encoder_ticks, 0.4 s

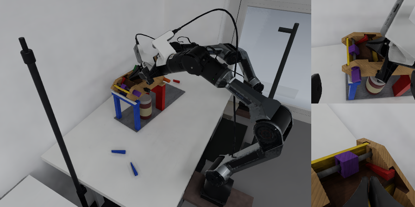R joints 46 126 -127 -19 42 -5, 465 120 255, 71 42 -56, 68 -63 38, 0. L joints -12 64 -76 -12 48 -1, 323 199 380, 81 -29 -52, -24 -96 16, 88. Camera -27 787 775, 38 -68 -63, -87 -49 0
2573,3482,598,1836,2522,1990,0,1914,2777,1181,1912,2589,2040,88

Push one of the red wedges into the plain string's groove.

2571,3527,533,1840,2541,1977,0,1914,2777,1181,1912,2588,2040,88
